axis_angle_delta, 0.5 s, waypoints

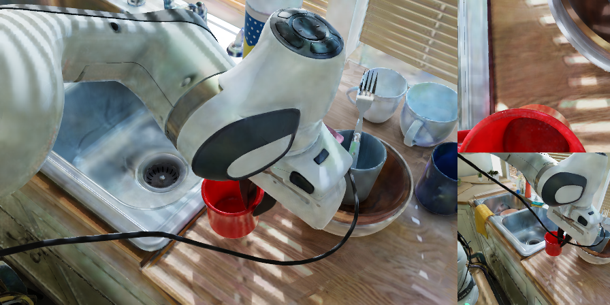R 398 -165 299, 1 16 -99, -2 -99 -16, 9. Camera 62 -380 900, 51 39 -77, 61 -79 0

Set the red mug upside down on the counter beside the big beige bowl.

position: 0.5 -1.0 -2.9; rotation: -0.58 0.21 -0.79 2.7; gripper: 0.0
